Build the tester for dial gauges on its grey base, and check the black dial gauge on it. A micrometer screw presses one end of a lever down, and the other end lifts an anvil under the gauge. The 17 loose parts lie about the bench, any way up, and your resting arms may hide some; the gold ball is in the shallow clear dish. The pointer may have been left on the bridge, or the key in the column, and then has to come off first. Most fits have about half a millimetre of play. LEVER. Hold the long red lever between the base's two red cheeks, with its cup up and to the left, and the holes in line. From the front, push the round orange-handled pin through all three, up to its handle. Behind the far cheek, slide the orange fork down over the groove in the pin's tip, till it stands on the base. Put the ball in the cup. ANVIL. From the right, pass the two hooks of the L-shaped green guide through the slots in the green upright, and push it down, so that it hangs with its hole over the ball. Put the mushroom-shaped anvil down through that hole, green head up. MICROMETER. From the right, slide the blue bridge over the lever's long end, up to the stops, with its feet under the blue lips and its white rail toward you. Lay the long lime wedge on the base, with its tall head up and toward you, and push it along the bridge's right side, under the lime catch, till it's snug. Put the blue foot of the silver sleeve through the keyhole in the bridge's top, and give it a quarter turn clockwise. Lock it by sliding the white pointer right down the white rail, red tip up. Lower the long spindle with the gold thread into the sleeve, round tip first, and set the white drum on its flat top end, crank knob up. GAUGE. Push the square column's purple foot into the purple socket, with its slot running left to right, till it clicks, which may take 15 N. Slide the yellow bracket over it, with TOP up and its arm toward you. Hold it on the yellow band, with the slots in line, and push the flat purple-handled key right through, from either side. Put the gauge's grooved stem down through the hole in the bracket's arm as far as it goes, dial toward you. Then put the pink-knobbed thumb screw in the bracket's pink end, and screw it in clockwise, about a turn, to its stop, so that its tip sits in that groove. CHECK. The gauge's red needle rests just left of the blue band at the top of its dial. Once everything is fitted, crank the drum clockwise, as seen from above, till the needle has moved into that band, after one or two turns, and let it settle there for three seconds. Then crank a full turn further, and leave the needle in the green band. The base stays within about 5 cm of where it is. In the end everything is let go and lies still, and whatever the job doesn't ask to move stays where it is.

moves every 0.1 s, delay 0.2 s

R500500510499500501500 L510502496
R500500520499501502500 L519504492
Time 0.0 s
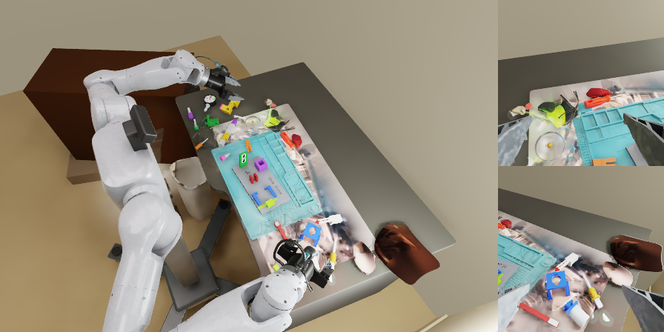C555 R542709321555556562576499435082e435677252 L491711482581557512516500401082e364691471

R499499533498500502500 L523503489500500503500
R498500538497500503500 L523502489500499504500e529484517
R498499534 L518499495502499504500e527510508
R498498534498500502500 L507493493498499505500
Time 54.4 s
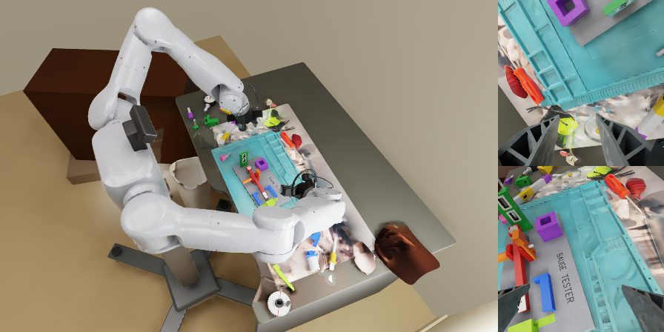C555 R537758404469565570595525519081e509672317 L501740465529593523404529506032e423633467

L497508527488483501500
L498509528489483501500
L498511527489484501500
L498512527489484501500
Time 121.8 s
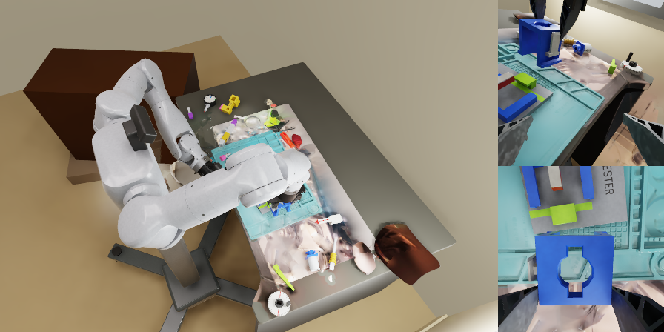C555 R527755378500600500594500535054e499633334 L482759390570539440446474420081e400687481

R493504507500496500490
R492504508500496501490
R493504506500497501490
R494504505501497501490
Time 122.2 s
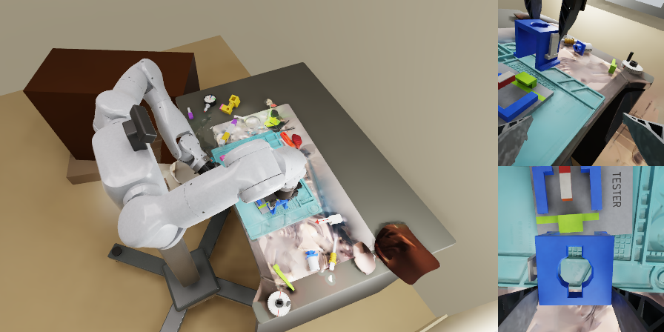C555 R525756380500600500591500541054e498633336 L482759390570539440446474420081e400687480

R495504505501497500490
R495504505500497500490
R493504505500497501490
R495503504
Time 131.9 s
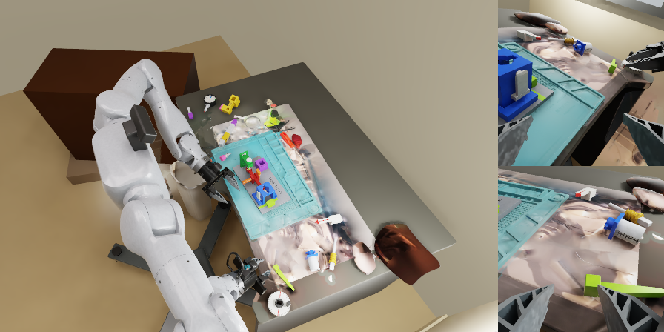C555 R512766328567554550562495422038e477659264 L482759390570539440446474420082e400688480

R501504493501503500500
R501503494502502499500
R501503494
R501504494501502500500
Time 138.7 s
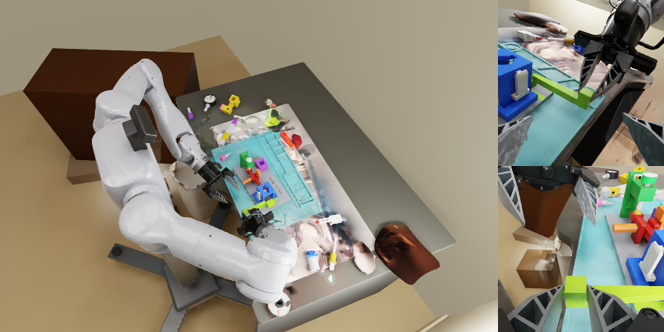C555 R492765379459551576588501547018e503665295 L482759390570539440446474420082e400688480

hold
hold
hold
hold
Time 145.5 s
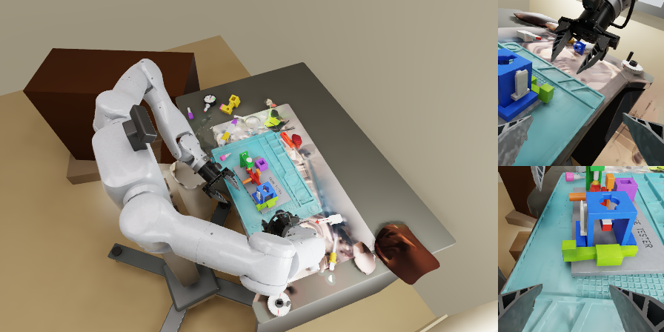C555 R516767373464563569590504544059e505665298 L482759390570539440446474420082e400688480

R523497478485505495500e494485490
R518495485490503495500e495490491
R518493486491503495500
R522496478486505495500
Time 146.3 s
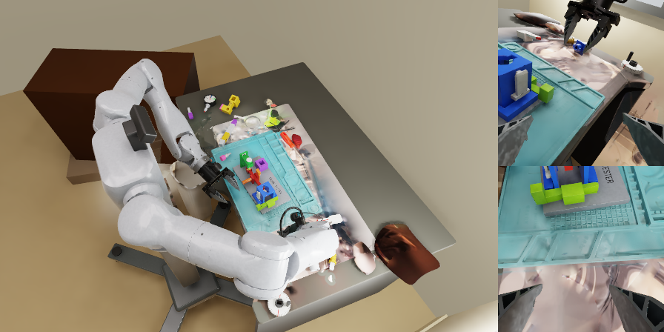C555 R532765358480586547595505531059e502654295 L482759390570539440446474420082e400688480

R519495485490503495500
R523496477485505495500
R518495484489503496500
R516496487491502496500
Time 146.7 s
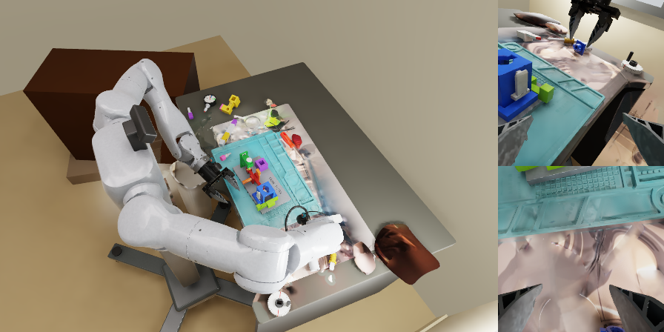C555 R539764350488594531597505524059e502650297 L482759390570539440446474420082e400688480

R516498483490503496500
R517497485490503496500
R512498489493502497500
R509500491495501498500e501502503
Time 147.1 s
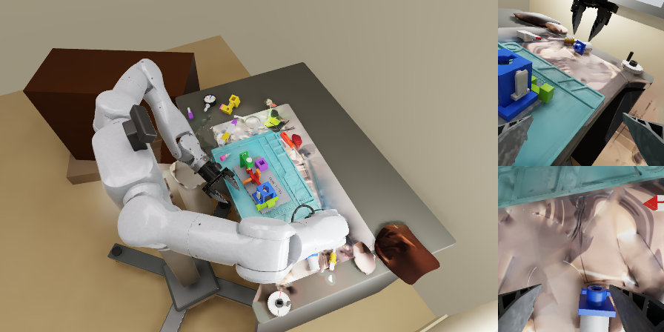C555 R546763343494598518598503519059e502647300 L482759390570539440446474420082e400688480

R508503491495501499500
R507504494497501499500
R505504495497501499500
R504503496
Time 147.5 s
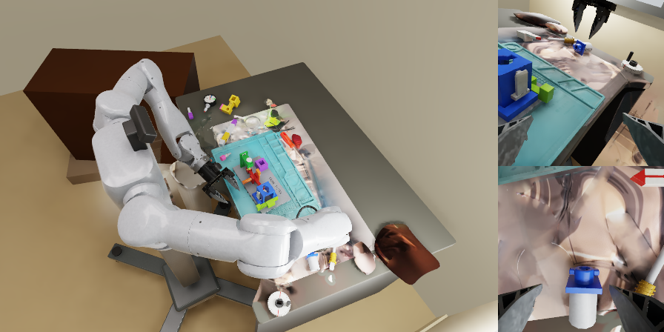C555 R550763340497599511599502517059e503647302 L482759390570539440446474420082e400688480

R504502496498500499500
R504503496
R504503496498501499500
R503503495
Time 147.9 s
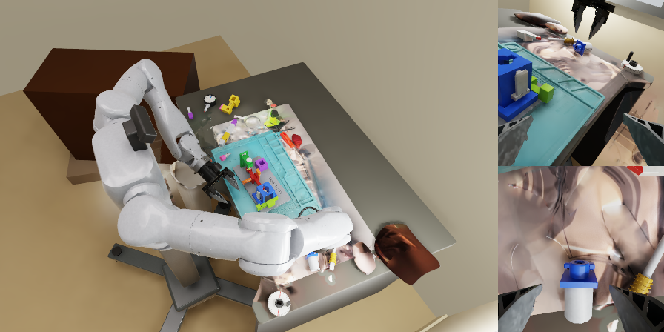C555 R551764338498600508599501516059e503648303 L482759390570539440446474420082e400688480

R501502497
R500501498
hold
hold
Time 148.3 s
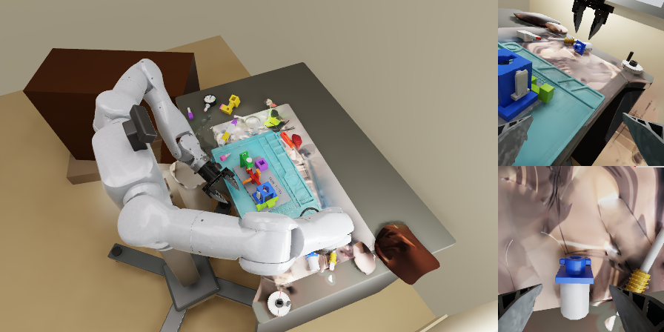C555 R552764337499600507599500515059e504649304 L482759390570539440446474420082e400688480

R500510500499500500500
R500519501
R498525501
R498525502
R498519501
R499513501
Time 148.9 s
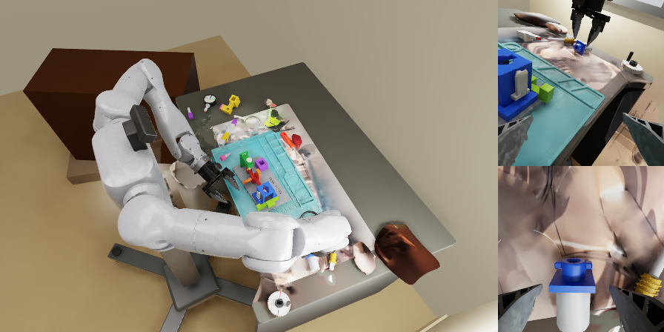C555 R553771337499600506599500515059e505652306 L482759390570539440446474420082e400688480

R500506502500500500464
R500502502500500500464
R500500502500500500477
R500500501500500500485
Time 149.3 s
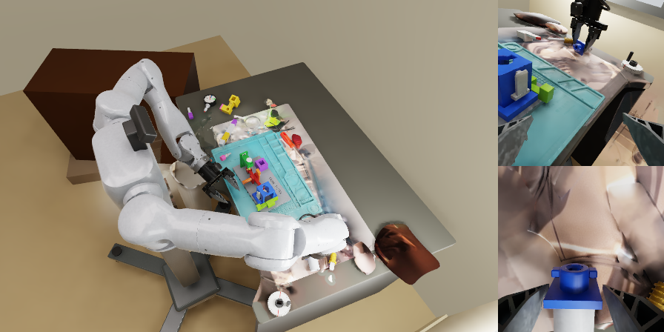C555 R552776337499600505599501515044e506655307 L482759390570539440446474420082e400688480

R500500501500500500485
R500500501500500500485
R500498501
R500496500
R500488500
R501482500
R502479500
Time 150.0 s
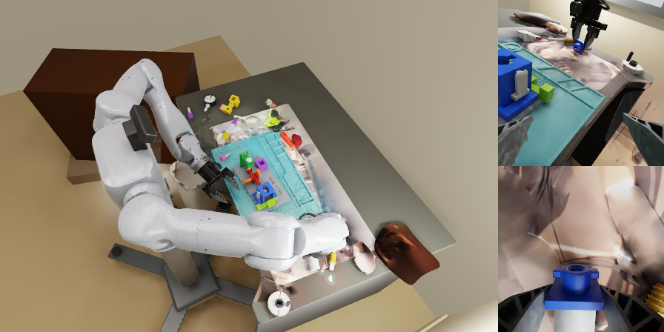C555 R552775338498600505599501515040e506655307 L482759390570539440446474420082e400688480

R501479499
R501487499
R501495499
R500499498
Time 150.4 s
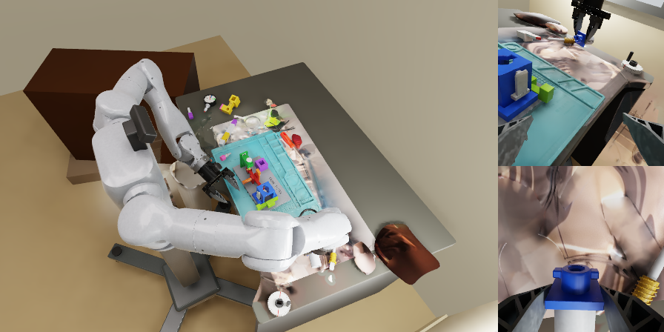C555 R552768338499600506599501515040e505651305 L482759390570539440446474420082e400688480

R499499498
hold
hold
hold
hold
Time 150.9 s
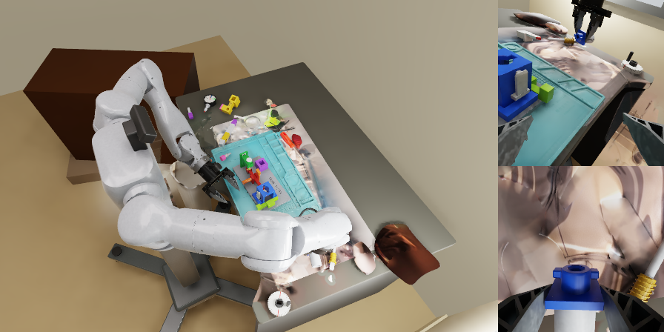C555 R552767338499600506599501515040e504650305 L482759390570539440446474420082e399687481

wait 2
R496494509502502502490 L504492505500497496481
R492489519504504505490 L509483510500494493481
R491484527509507508490 L512477514501490490480
R491482529511510510490 L513475515501488488489
R492482528512511510490 L511475515500488487494
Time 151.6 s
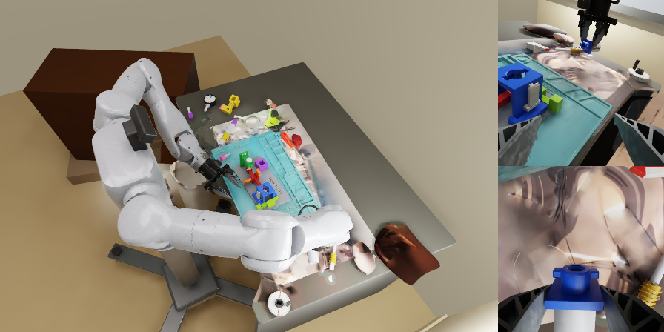C555 R549764342493599510599506511040e504649305 L485755393576534445449479416063e398687481

R491483527512511510490 L512475515500488487500
R490484526512511511490 L512476515501488488500
R490484526512511512490 L512475514501489487500
R491484526512512512490 L512475512500489487500e499513496
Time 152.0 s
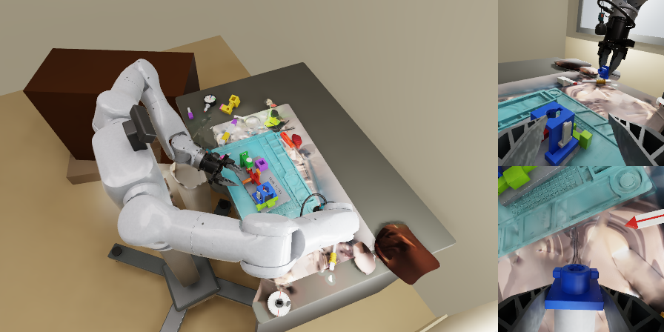C555 R545757354482594528598520497040e504650303 L491744401590518461462490408055e396688480

R491484526512512511490 L512476513500488487500e500515495
R490484526512511511490 L512476515500488487500
R489484526512511511490 L512476514500488487500
R488485527512511512490 L514475515500488487500
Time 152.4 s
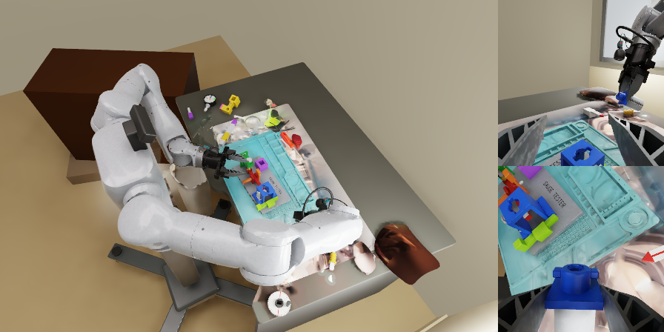C555 R542750365474584548592537486040e504653300 L497733408597500478478497403055e396693479

R489484526512511512490 L514475514500489487500
R489485526512511512490 L519478511500492490500
R489484526512511511490e497513487 L522482508500494494500
R488484526511510511490e497513487 L515489504500497497500
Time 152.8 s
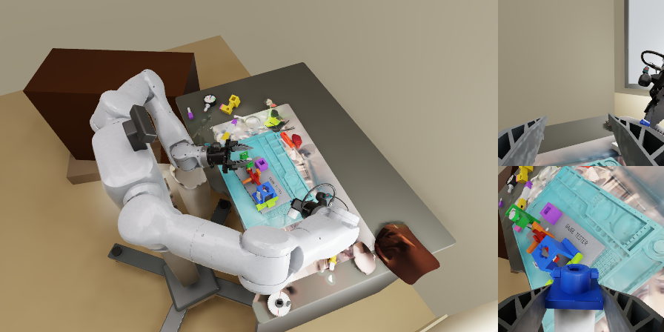C555 R538743376470569566582554480040e503656297 L503722414598482494494500400055e400697477

R488483526512511512490 L506493500e500503498
R488484525512511512490 L502498500e497503499
R488485525512511512490
R489484526512511512490 L499502500
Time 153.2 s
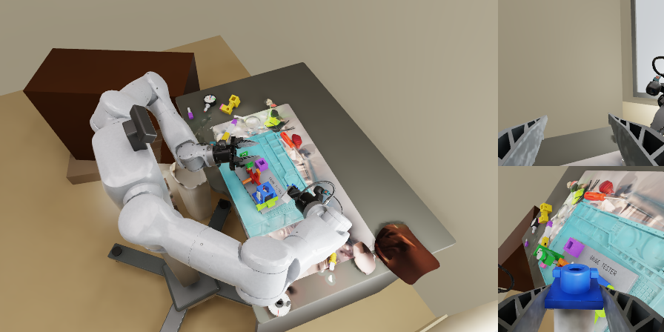C555 R534735387472552581568570478040e502660292 L508718416597478497497500400055e403699476

R488484526512510512490 L499502500
R488484525512510512490
R488484525512511512490
R487484525512511512490
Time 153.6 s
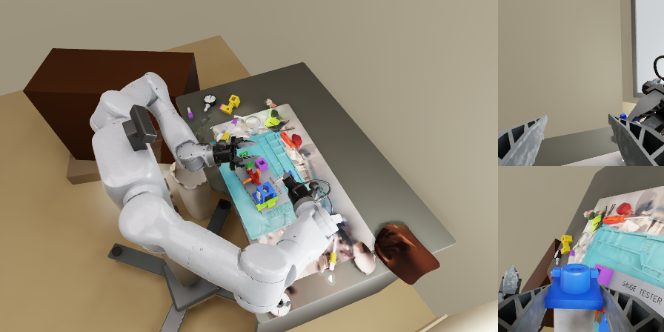C555 R530728397479533592552583482040e501664290 L508718416597478497497500400055e403699476

R487484525512510512490
R488486524511509511490
R489489521509508509490
R489491518507506507490
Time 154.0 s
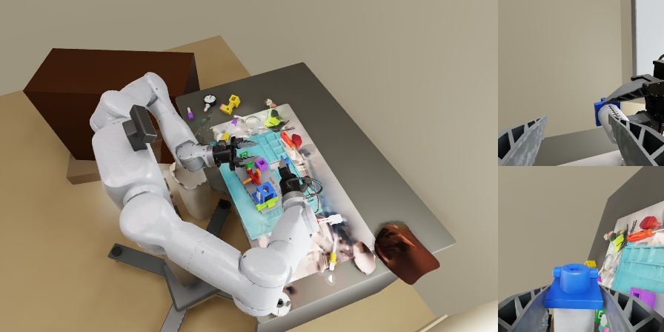C555 R527721407491513599536593491040e501667289 L507719416598478497497500400055e403700476

R493495510504503504490
R495496508502502503490
R497494509502502503490
R495493510503502502490
